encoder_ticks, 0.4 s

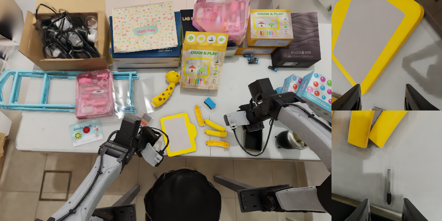R joints 5 103 68 -56 -8 -91, 306 -259 58, -3 13 -99, 99 11 -2, 33. L joints -25 93 49 -21 27 111, 278 96 65, 14 -56 -81, -57 62 -53, 45. Camera 202 65 789, 25 -3 -97, -12 -99 0
2110,3216,2817,1413,1959,1010,33,1763,3103,2602,1804,2350,3312,45

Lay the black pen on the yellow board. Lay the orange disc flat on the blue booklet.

2110,3216,2817,1413,1959,1010,34,1789,3165,2773,1572,2184,3297,45
